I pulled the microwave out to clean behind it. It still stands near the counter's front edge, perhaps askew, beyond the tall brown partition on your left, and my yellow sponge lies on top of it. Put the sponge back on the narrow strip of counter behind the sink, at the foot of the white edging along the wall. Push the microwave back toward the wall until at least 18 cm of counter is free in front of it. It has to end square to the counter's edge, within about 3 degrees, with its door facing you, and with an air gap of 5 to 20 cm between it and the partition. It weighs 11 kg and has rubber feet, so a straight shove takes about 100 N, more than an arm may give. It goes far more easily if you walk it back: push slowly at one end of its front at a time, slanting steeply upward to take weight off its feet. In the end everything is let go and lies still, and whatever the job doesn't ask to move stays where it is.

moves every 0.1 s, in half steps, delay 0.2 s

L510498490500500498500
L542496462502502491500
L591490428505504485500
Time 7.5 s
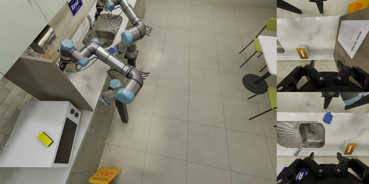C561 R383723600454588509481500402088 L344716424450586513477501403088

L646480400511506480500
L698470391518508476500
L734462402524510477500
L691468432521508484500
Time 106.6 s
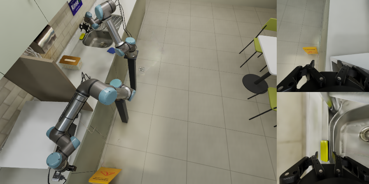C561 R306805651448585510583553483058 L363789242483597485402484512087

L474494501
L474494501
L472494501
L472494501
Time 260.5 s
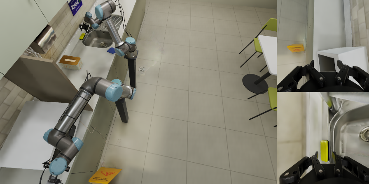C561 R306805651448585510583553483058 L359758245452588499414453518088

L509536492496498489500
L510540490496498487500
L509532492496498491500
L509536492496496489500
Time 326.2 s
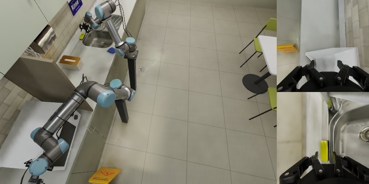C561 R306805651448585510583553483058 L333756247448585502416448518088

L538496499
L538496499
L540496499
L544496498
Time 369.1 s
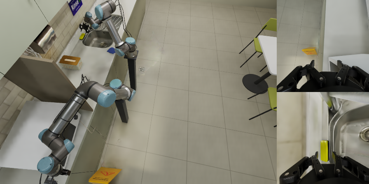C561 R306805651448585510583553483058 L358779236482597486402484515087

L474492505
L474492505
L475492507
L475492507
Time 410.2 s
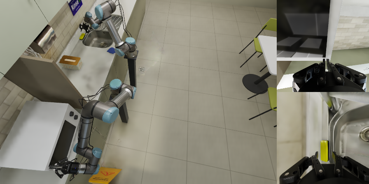C561 R306805651448585510583553483058 L346758246418443505493501400009

L500494502
hold
hold
hold
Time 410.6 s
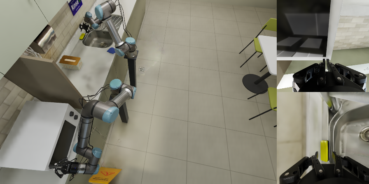C561 R306805651448585510583553483058 L346757246418442505493501400009

hold
hold
L498502498
hold
hold
L496502499
L496502499
L496502499
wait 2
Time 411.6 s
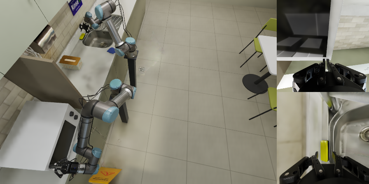C561 R306805651448585510583553483058 L346756246418442506493501400009

hold
L500500500
L498500500
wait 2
L498500500
L498500500
L498500500
L498500500
L496500501
hold
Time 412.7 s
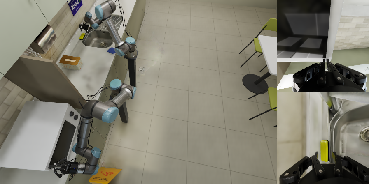C561 R306805651448585510583553483058 L345757246418442505493501400009

hold
hold
L498500500
hold
hold
hold
hold
hold
L498500500
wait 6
L498500500
hold
hold
hold
L496500501
hold
hold
L496500501
L496500503
L496500503
L496500503
L496500503
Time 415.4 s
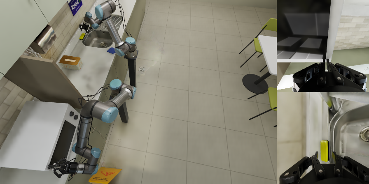C561 R306805651448585510583553483058 L344757246418442505493501400009

L496500503
L496500503
L496500503
L496500503
L496500503
L496500503
L496500503
L496500503
L496500503
L496500503
L496500503
L496500503
L496500503
L494500503
L494500503
L494500503
L494500503
L494500503
L494500503
L494500503
L494500503
L494500503
L494500503
L492500503
L492500503
L492500503
L492500503
L492500503
L492500503
L492500503
L492500503
L492500503
L492500503
L492500503
L492500503
L492500503
L492500503
L492500503
L492500503
L492500503
L492500503
L492500503
L492500503
L492500503
L492500503
L492500503
L491500504
L491500504
L491500504
L491500504
L491500504
L491500504
L491500504
L491500504
L491500504
L491500504
L491500504
L491500504
L491500504
L491500504
L491500504
L491500504
L491500504
L491500506
L491500504
L491500504
L491500504
L491500504
L491500506
L489500506
L489500504
L489500504
L489500504
L489500506
L489500506
L489500506
L489500504
L489500504
L489500504
L487500506
L487500504
L487500504
L487500504
L487500506
L487500506
L487500506
L487500506
L487500506
L487500506
L487500504
L487500504
L487500504
L487500504
L487500504
L487500504
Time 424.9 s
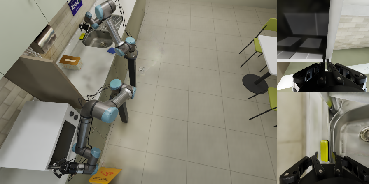C561 R306805651448585510583553483058 L344757246419442505494501400009

L487500504
L487500504
L487500506
L487500506
L487500506
L487500506
L487500504
L485500505
L485500505
L485500507
L485500507
L485500505
L485500505
L485500505
L485500505
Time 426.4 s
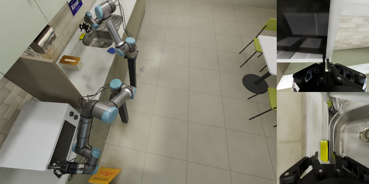C561 R306805651448585510583553483058 L344757246419442505494501400009

L485500505
L485500505
L485500505
L485500507
L483500507
L483502505
L485502505
L485502505
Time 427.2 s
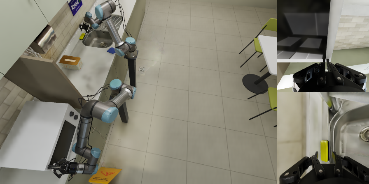C561 R306805651448585510583553483058 L344756246419442505494501400009

L485502507
L483502507
L485502505
L487502504
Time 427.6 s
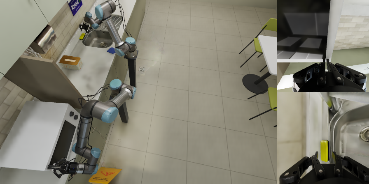C561 R306805651448585510583553483058 L344756246419442505494501400009

L487502504
L487502504
L485502505
L485502505
L487502504
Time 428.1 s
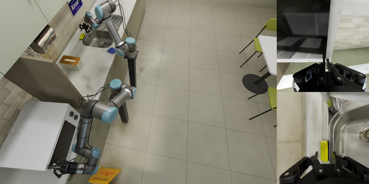C561 R306805651448585510583553483058 L344756246419442505493501400009

L485502505
L485502505
L485502505
L485502505
L485502505
L485502505
L485502505
L485502505
L500500500500500500500
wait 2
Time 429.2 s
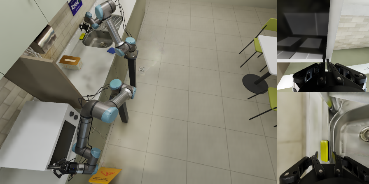C561 R306805651448585510583553483058 L344756246419442505494501400009

hold
hold
hold
hold
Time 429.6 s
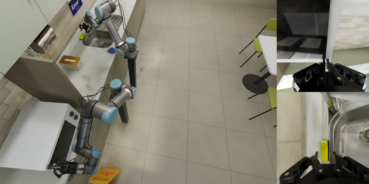C561 R306805651448585510583553483058 L344757246419442505494501400009

hold
L502502502
L502504502
L502504502
L504506501
L506506501
L506506501
L506506501
L508506501
L508506501
L508508501
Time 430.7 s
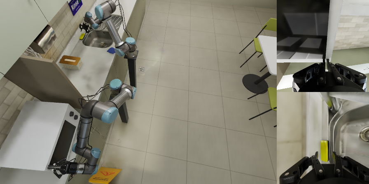C561 R306805651448585510583553483058 L344757246419442505494501400009

L508508501
L506506501
L506506501
L504504501
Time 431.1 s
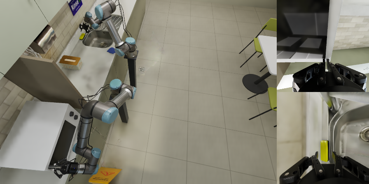C561 R306805651448585510583553483058 L345757246419442505494501400009

L504504499
hold
L500502500
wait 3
L496498501
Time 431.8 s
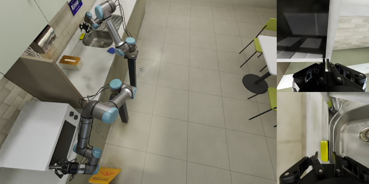C561 R306805651448585510583553483058 L345758246419442505494501400009

L496498501
L496498501
L494498501
L496498501
L496498501
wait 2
L498498498
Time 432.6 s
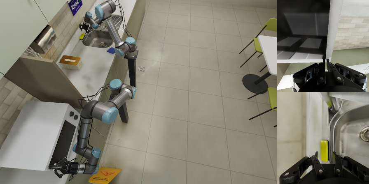C561 R306805651448585510583553483058 L345758246419442505494501400009

hold
L498498498
hold
L498500500
hold
L498500500
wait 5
L498500500
hold
L496500501
hold
hold
L496500503
L496500503
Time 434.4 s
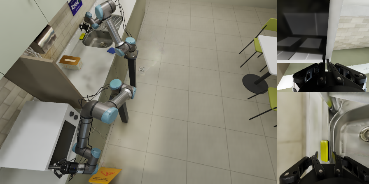C561 R306805651448585510583553483058 L344758245419442504494501400009

L496500503
L494500503
L494500503
L494500503
L494500503
L494500503
L492500503
L492500503
L492500503
L492500503
L492500503
L492500503
L491500504
L491500504
L491500504
L491500504
L491500504
L491500504
L491500504
L491500504
L491500504
L491500504
L491500504
L491500504
L491500504
L491500504
L491500504
L491500504
L491500504
L491500504
L491500504
L491500504
L491498504
L489498504
L489498504
L489498504
L489498504
L489498504
L489498504
L489498504
L489496504
L489496504
L489496504
L489496504
L489496504
L489496504
L489496504
L489496504
L489496504
L489496504
L491496504
L491496504
L491496504
L491496504
L491496504
L491496504
L491496504
L491496504
L491496504
L491496504
L491496504
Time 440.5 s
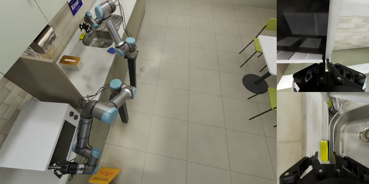C561 R306805651448585510583553483058 L344758245419442504494501400009

L491496504
L491496504
L491496504
L491496504
L491496504
L491496504
L491496504
L491494504
L491494504
L491494504
L491494504
L491494504
L500500500
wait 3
L500512500
L500522500
L504522501500500500493
L508520501502500500493
L512516500500500500493
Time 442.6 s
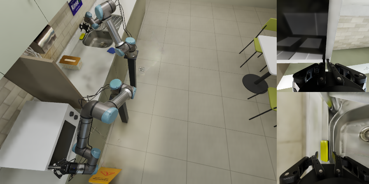C561 R306805651448585510583553483058 L344758245419442505494501400009

L516516497
L515526495
L511532496
L508530497
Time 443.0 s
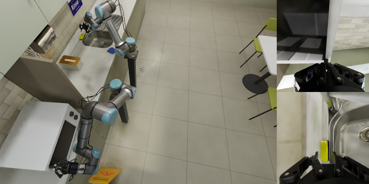C561 R306805651448585510583553483058 L345760245419442505494501400002

L506530497
L505532495
L503530495
L503530495
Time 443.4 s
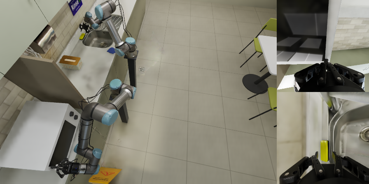C561 R306805651448585510583553483058 L346763245419442505494501400002

L504528497
L504528497
L504524497
L504524497
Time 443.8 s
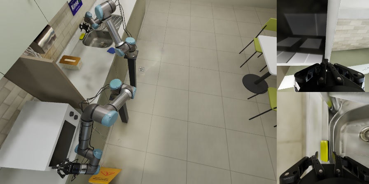C561 R306805651448585510583553483058 L346766245419442505494501400002

L504522497
L504520497
L504520497
L504518497
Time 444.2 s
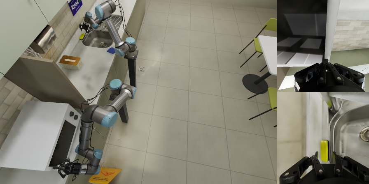C561 R306805651448585510583553483058 L346769245419442505494501400002

L504516497
L504514497
L502514498
L502512498
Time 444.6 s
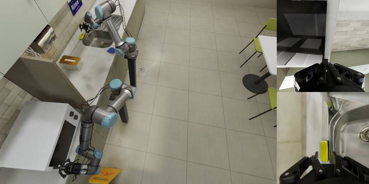C561 R306805651448585510583553483058 L346771244419442505494501400002

L502512498
L502510498
L502510500
L502510500
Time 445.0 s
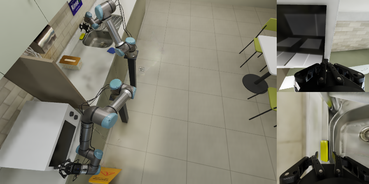C561 R306805651448585510583553483058 L345773244419442505494501400002

L500510500
L500508500
L498508498
L496508499
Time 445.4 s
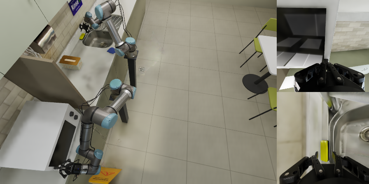C561 R306805651448585510583553483058 L345774244419442505494501400002

L496506499
L496506499
L496504501
L498504500
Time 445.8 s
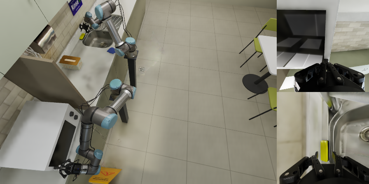C561 R306805651448585510583553483058 L345774244419442505494501400002

hold
hold
hold
L500502498
